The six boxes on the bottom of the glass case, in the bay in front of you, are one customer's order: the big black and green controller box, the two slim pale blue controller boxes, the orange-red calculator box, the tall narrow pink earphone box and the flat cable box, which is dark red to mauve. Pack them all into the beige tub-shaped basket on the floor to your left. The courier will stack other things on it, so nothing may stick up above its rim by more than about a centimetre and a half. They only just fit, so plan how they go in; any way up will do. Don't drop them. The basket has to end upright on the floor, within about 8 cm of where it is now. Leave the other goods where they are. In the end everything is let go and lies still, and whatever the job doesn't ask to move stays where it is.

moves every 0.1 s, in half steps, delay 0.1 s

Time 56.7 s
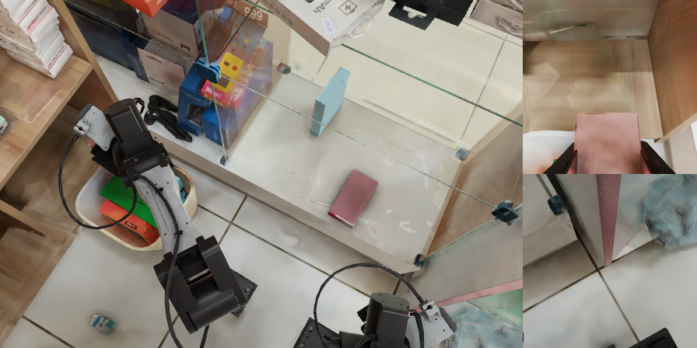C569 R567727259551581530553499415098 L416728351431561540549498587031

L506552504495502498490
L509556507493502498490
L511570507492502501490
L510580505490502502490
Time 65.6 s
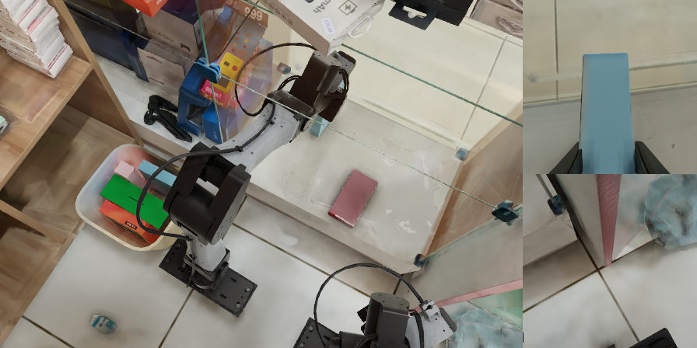C569 R567727259551581531553499415098 L540730386542568559581500442027

L499504498500498500487
L499504498500498500487
L496478495
L493452492502500499490
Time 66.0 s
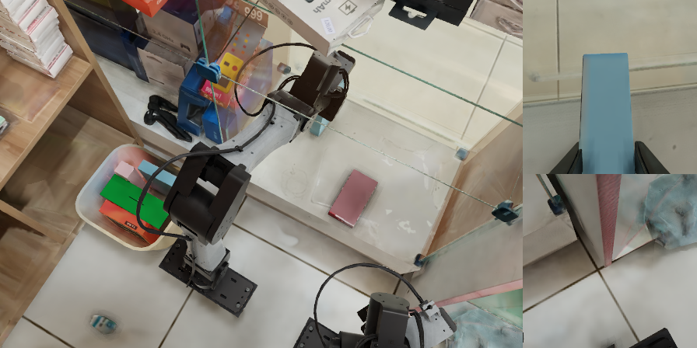C569 R567727259551581531553499415098 L539730386541568560582500443027

L475458462500490500490
L460470434500480500490
L435472411506462498490
L422472399507452495490
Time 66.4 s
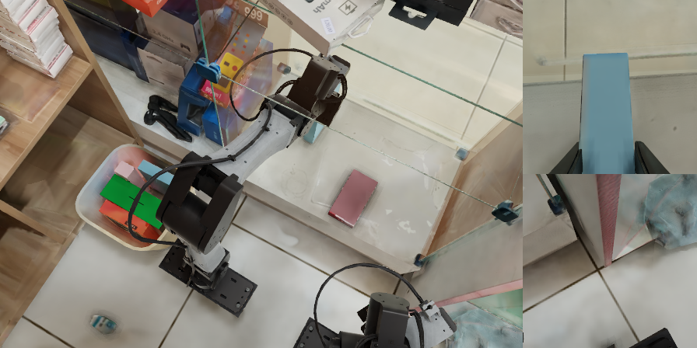C569 R567727259551581531553499415098 L534729377534571561587501450027

L399470397508440493490
L385470398508430493490
L375470402507426491490
L373468407509424490490
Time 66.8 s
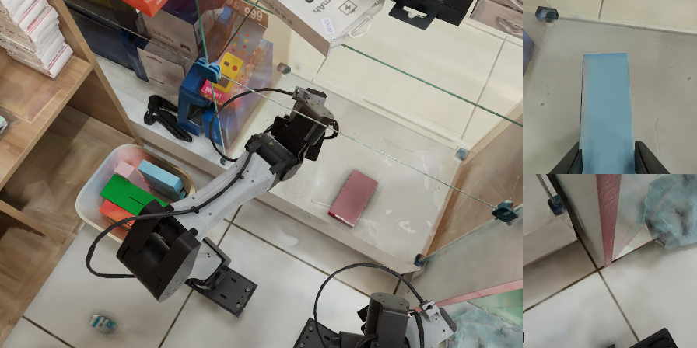C569 R567727259551581531553499415098 L518728357515573567597502476027

L375446417513420484490
L378430424516418479490
L370424438519414476490
L367416452524410472490
